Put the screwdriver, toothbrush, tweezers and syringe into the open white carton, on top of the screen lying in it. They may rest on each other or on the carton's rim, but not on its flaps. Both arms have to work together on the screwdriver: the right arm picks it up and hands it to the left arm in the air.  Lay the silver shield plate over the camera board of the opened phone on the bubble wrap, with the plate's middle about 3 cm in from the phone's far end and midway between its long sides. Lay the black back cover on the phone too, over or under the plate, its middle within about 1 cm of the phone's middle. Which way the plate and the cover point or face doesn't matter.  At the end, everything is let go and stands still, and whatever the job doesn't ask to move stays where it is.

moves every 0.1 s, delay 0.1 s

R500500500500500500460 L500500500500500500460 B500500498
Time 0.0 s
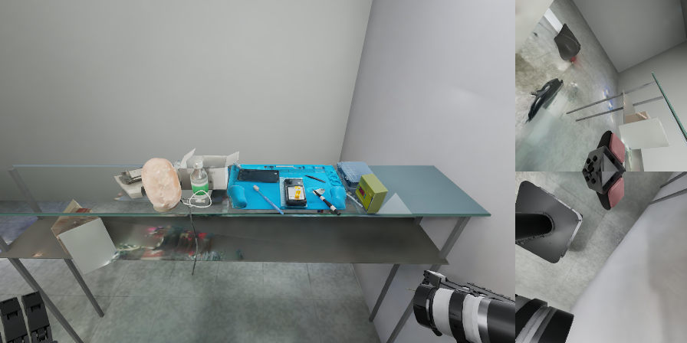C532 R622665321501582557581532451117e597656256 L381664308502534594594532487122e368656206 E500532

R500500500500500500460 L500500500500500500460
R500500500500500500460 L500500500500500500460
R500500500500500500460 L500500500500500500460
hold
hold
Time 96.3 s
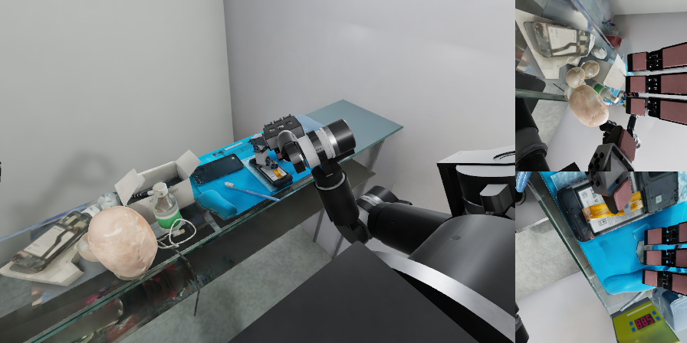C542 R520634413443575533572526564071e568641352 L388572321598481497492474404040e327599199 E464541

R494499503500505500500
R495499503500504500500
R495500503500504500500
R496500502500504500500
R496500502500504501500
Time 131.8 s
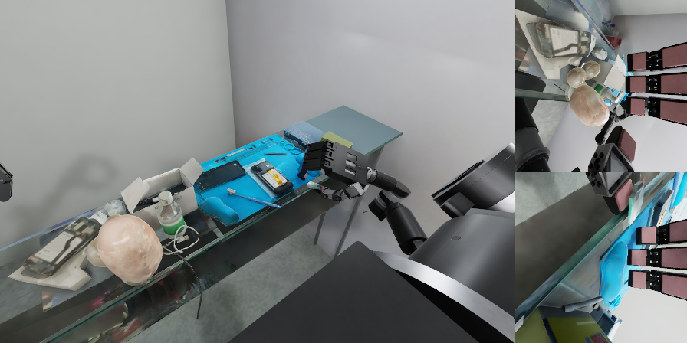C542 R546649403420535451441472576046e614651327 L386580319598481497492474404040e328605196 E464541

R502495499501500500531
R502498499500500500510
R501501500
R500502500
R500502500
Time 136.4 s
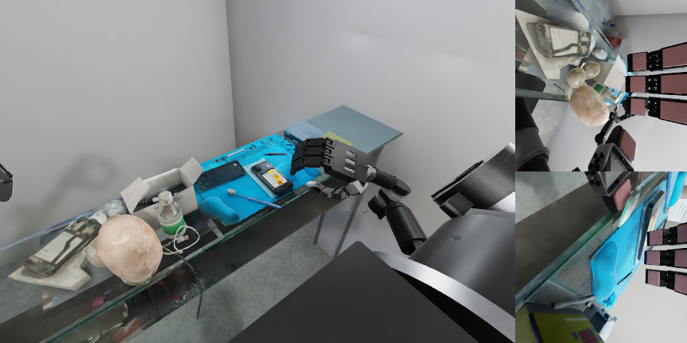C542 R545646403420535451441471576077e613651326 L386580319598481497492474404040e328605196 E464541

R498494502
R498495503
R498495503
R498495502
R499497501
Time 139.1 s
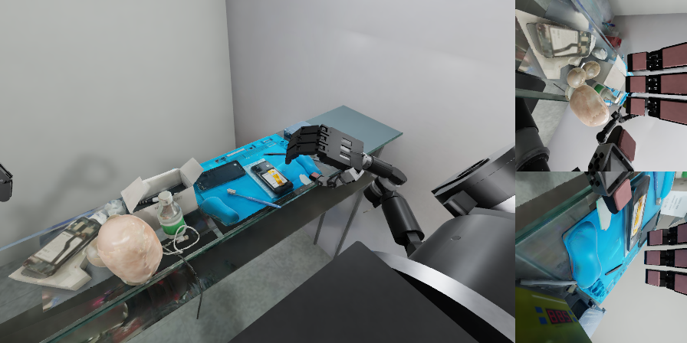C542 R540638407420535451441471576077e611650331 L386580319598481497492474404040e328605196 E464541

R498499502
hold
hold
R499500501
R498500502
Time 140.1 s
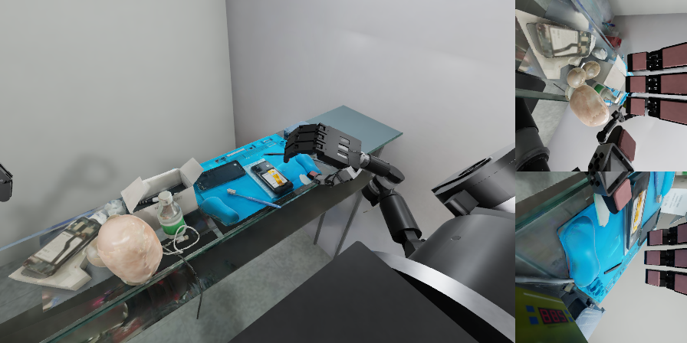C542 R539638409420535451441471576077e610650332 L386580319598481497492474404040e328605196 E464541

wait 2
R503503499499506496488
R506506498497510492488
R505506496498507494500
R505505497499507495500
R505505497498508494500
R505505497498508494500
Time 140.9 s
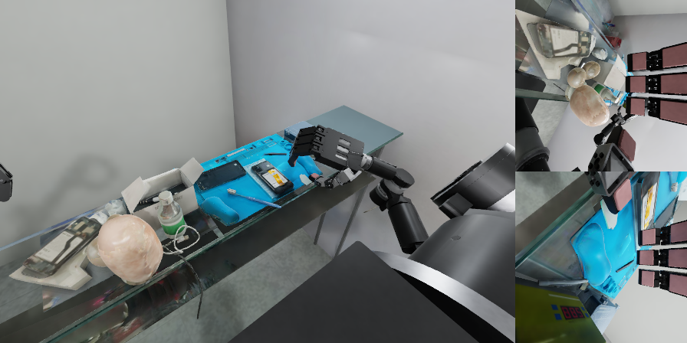C542 R541640408418542462450480585064e613652322 L386580319598481497492474404040e328605196 E464541

R503503498499505496500
R502503498499504497500
R503504498498506496500
R504504497499506496500
R503503498499505496500
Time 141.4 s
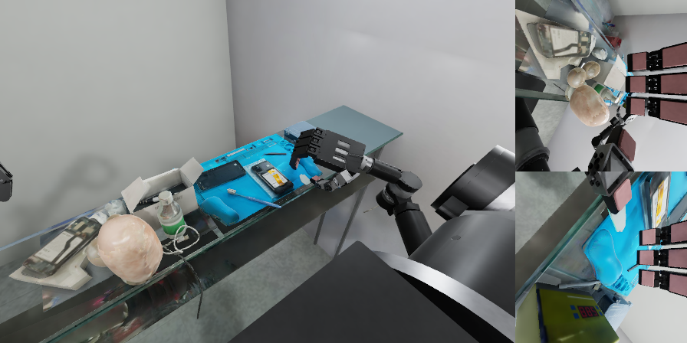C542 R543642407418548470459486590065e616653315 L386580319598481497492474404040e328605196 E464541

R502503499499504497500
R502503499
R501503498
R501502498
R501502499
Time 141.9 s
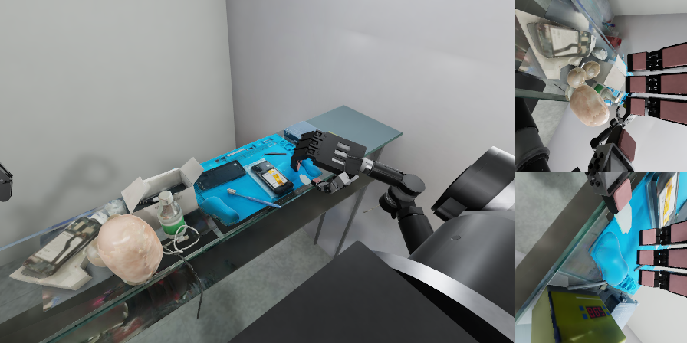C542 R544644406418551473463488592065e617654311 L386580319598481497492474404040e328605196 E464541

R501502499
R500502499
R500502499
R501502500
R500502500
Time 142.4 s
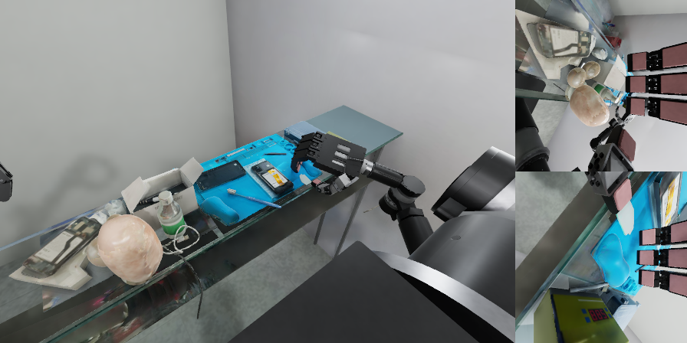C542 R544645406418551473463488592065e617654310 L386580319598481497492474404040e328605196 E464541

R500502500
R500502500
R500502500
hold
R499500501
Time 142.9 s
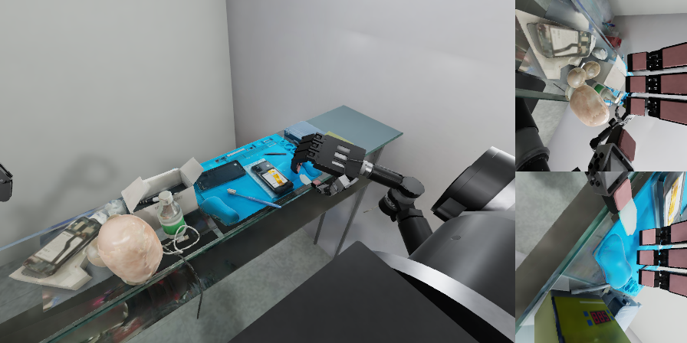C542 R544646406418551473463488592065e616654310 L386580319598481497492474404040e328605196 E464541

hold
R499500502
hold
hold
hold
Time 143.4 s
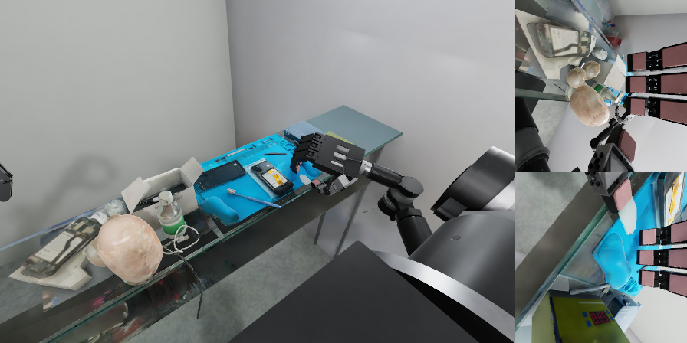C542 R544646407418550473463488592065e616654311 L386580319598481497492474404040e328605196 E464541

hold
hold
R499500500499500499492
R499500500499500499492
hold
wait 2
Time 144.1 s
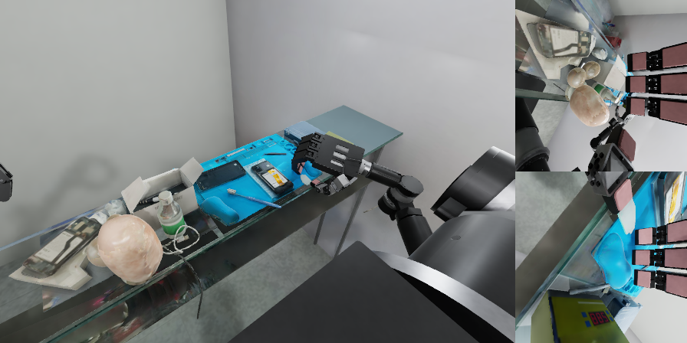C542 R544646407418551473463489592056e616654311 L386580319598481497492474404040e328605196 E464541

hold
hold
hold
R500500501499500500493
R500500501499500499493
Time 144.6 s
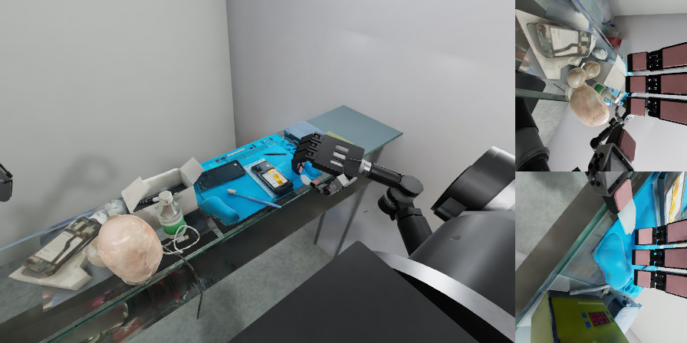C542 R544646407418551473463490592053e616654311 L386580319598481497492474404040e328605196 E464541

hold
hold
hold
hold
hold
R501500499501500501516
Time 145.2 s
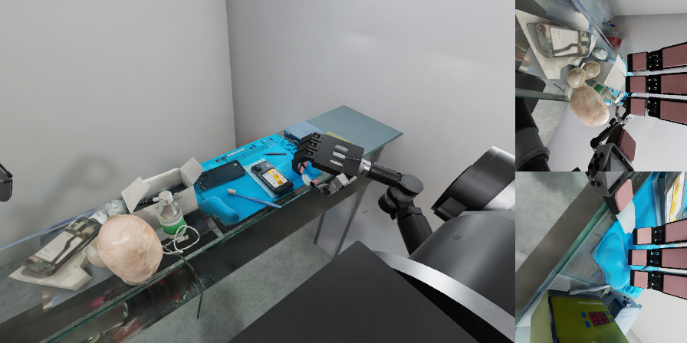C542 R544646407419551472463490592049e617654312 L386580319598481497492474404040e328605196 E464541

R502500498501500501516
R502500498
R502499498501500501500
R502499498
R502500498502500501500
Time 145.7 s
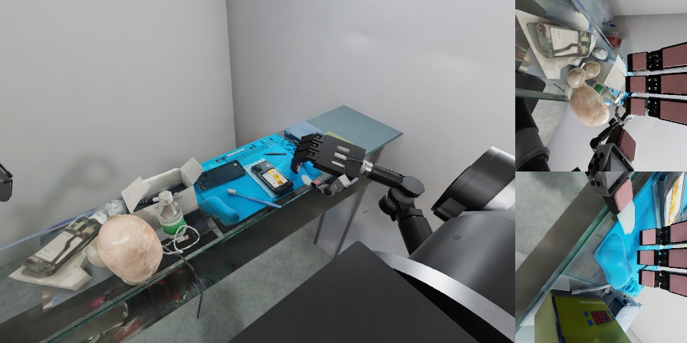C542 R545646406418551473463489592065e616654310 L386580319598481497492474404040e328605196 E464541

R501501499503500502500
R500502500503500502500
R501502500503500502500
R501502500503500503500
R500502500503500503500
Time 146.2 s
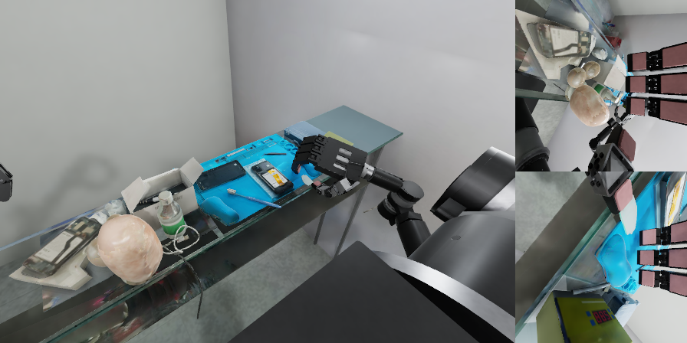C542 R545647406417549476463483591065e615654309 L386580319598481497492474404040e328605196 E464541

hold
R499500501
R499500502
hold
hold
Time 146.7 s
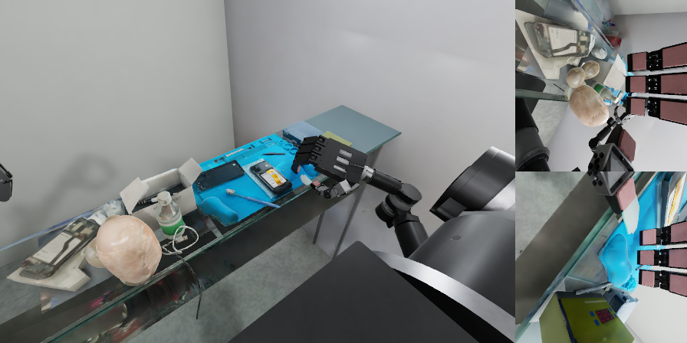C542 R545647406416548476463481591065e613655308 L386580319598481497492474404040e328605196 E464541

hold
hold
hold
R500499500499500499492
R500499501498500498492
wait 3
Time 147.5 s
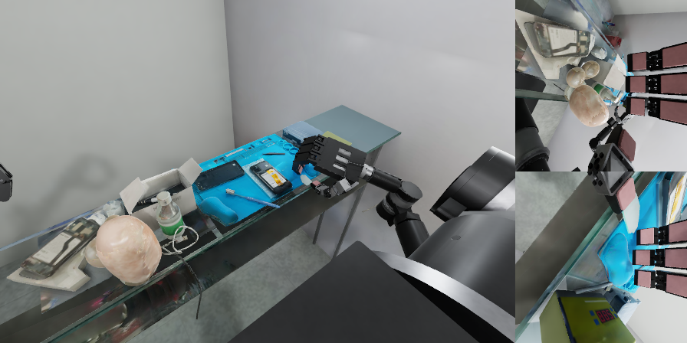C542 R545647407416549476463483591057e614655309 L386580319598481497492474404040e328605196 E464541

hold
R500499499501500501491
R500500499502500502491
hold
hold
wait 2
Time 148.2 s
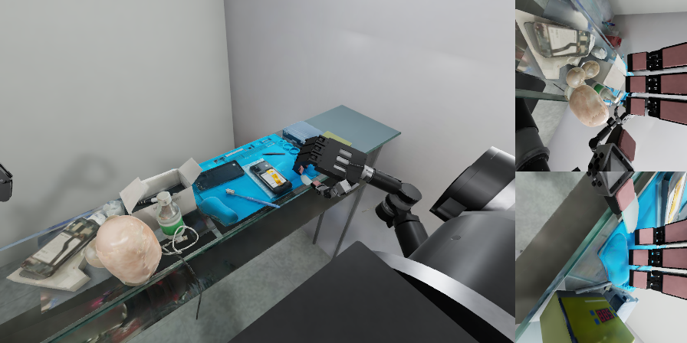C542 R545647406416548476463481591048e613655309 L386580319598481497492474404040e328605196 E464541

hold
R500498500
R500497501
R499496501
R499496501
R499496502
R498496502
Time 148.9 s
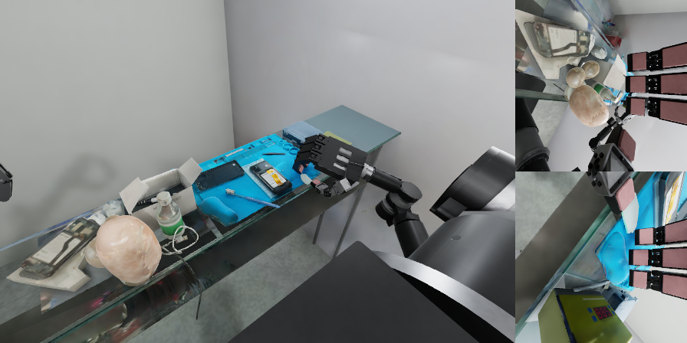C542 R544646407416548476463481591048e613655309 L386580319598481497492474404040e328605196 E464541

R499498501
hold
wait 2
R497495502499500499500
R495490503
R495488504499501499500
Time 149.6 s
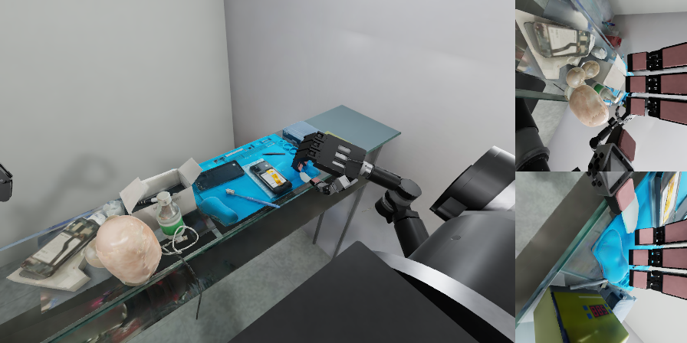C542 R543644408416548476463482591048e613655311 L386580319598481497492474404040e328605196 E464541

R495489504498501498500
R491492505
R488495505
R488495504499501499500
R488495504
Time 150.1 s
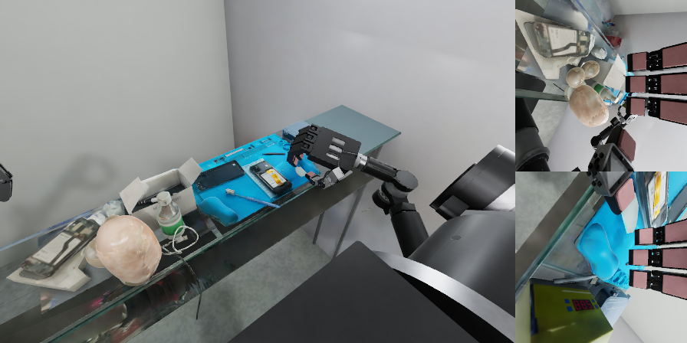C542 R539640410417550476464485592048e612654315 L386580319598481497492474404040e328605196 E464541

R488495504499501499500
R488496504
R488497504
R487499504
R486499504499500500500
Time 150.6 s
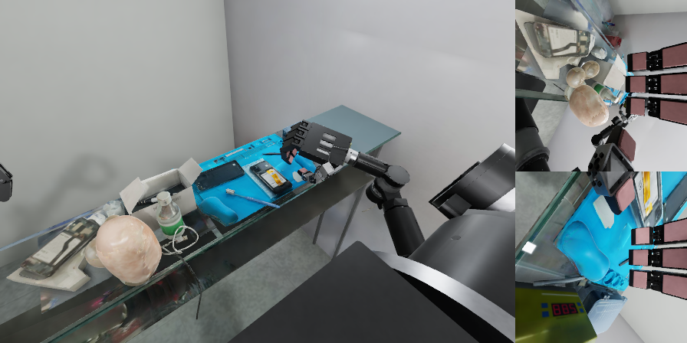C542 R532638412417551476465487593048e609654318 L386580319598481497492474404040e328605196 E464541

R491499502
R491499502
R488500503499500499500
R487499503
R492499503
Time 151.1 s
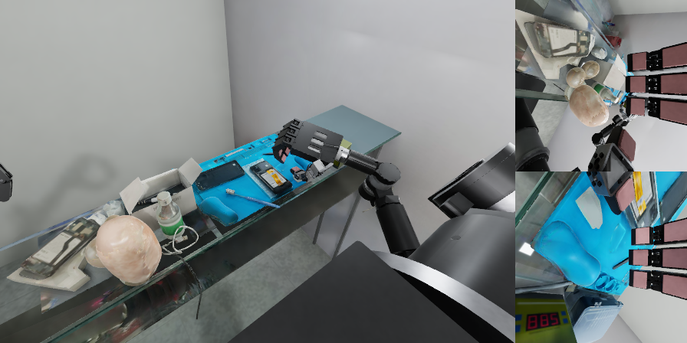C542 R526638414418551475465489593048e606655321 L386580319598481497492474404040e328605196 E464541

R491500502
R487500503499501500500
R486499503
R491499502
R492499502
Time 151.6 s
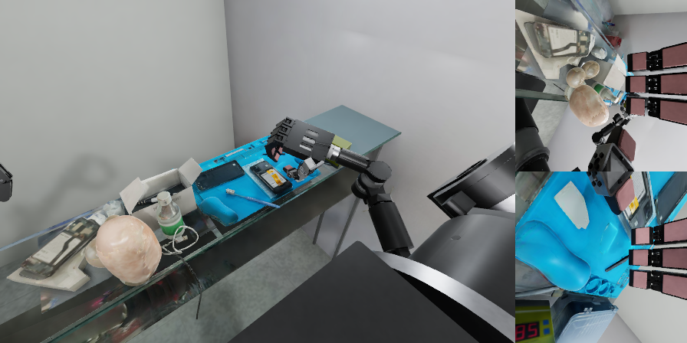C542 R521638416417551475466490594048e602655323 L386580319598481497492474404040e328605196 E464541

R490499503500500499500
R489499503
R490499503
R491500502499500500500
R492500502
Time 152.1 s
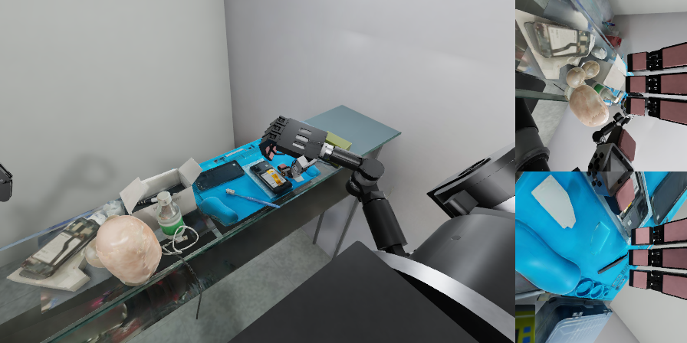C542 R516638417418551475466491594048e599655325 L386580319598481497492474404040e328605196 E464541

R493499502
R493499501
R494500501499500499500
R494500501
R495499502
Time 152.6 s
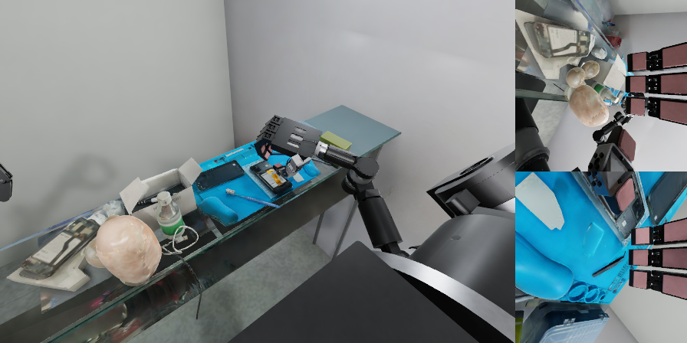C542 R512638418418552475466493594048e596654326 L386580319598481497492474404040e328605196 E464541

R496500501
R496501501
R496501501
R497500501
R497500501
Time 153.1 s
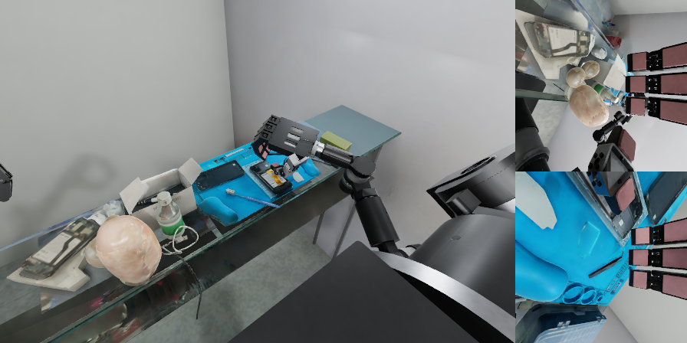C542 R510638419418552475466493594048e595654327 L386580319598481497492474404040e328605196 E464541

R497501500
R498501500
R498500501
R498500501
R497500500
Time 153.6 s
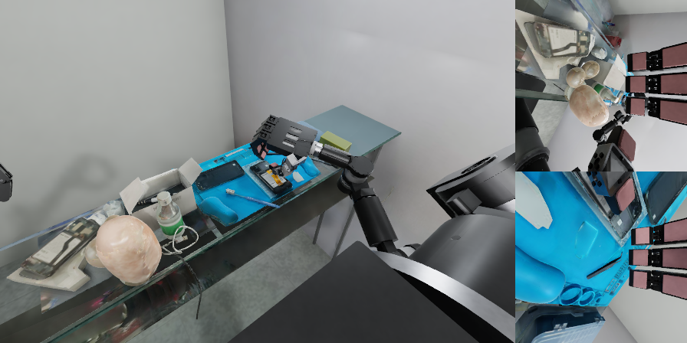C542 R509639419418552475466493594048e594654328 L386580319598481497492474404040e328605196 E464541

R497501500
R498501501
R498500501
R497500500
R497500500
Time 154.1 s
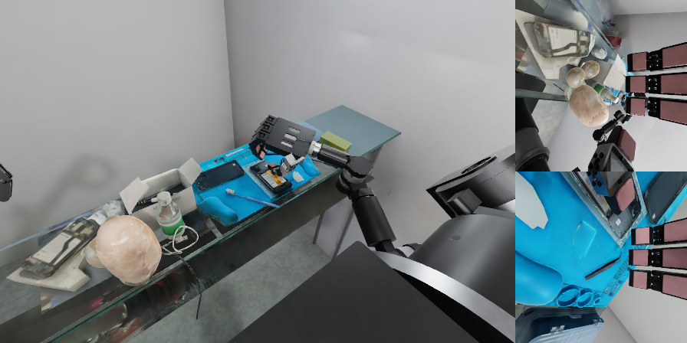C542 R508639419418552475466493594048e593654328 L386580319598481497492474404040e328605196 E464541

R498500501
hold
hold
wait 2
R506500498500500500518
R512499496500500500518
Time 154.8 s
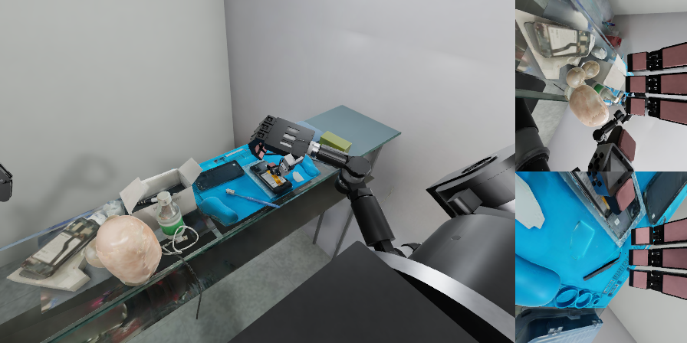C542 R508639420418552475466493594054e593654328 L386580319598481497492474404040e328605196 E464541

R514499496500500500505
R513499496
R513499496
R509499497
R509499497
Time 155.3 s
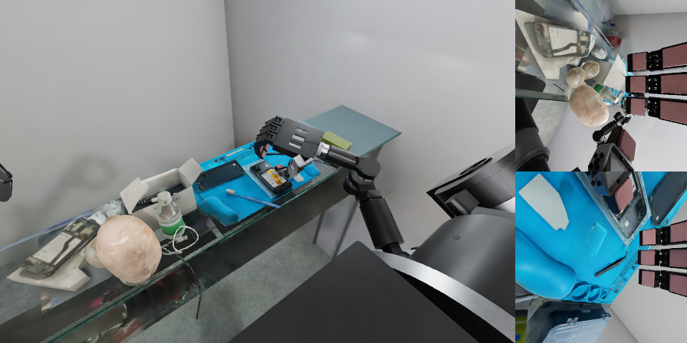C542 R514638417418552474466493594065e598654326 L386580319598481497492474404040e328605196 E464541

R512499497
R514500497499500499500
R514500497
R514500497499499499500
R514500496
